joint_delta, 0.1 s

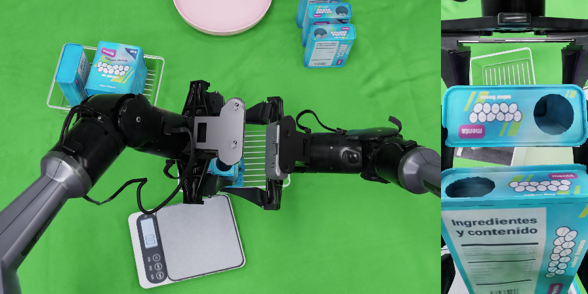R joints 21 106 -50 -76 -53 24, 321 -8 178, 21 91 -36, 96 -12 25, 99. L joints -31 101 -78 -31 50 84, 312 -5 215, 13 -57 -81, -96 13 -25, 81. Camera 12 29 948, 38 -3 -92, -8 -100 0

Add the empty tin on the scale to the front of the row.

R500499498498500503493 L500500500500500500494
